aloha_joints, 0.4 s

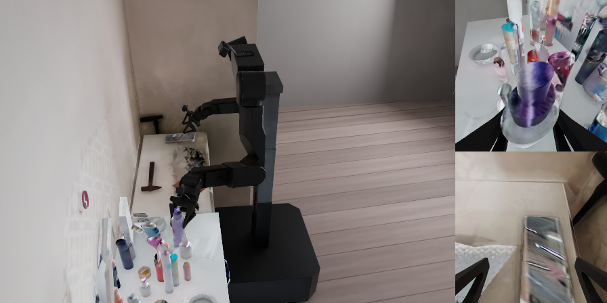R joints 21 13 -19 -94 -15 19 28, 412 -354 94, 77 2 -64, 3 -100 0, 99. L joints 2 -17 25 94 1 45 -42, 427 605 262, 31 86 -40, 94 -34 -1, 44. Torso joints 0. Base. Camera 344 1659 1292, -8 -82 -56, -100 9 0
[0.031, -0.305, 0.439, 1.644, 0.025, 0.792, -0.739, 0.44, 0.371, 0.226, -0.335, -1.648, -0.254, 0.338, 0.482, 0.99, 0.000, 0.000, 0.000, 0.000]

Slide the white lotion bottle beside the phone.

[-0.076, -0.235, 0.352, 1.853, -0.046, 0.774, -0.808, 0.15, 0.375, 0.226, -0.310, -1.667, -0.261, 0.381, 0.447, 0.99, 0.000, 0.000, 0.000, 0.000]
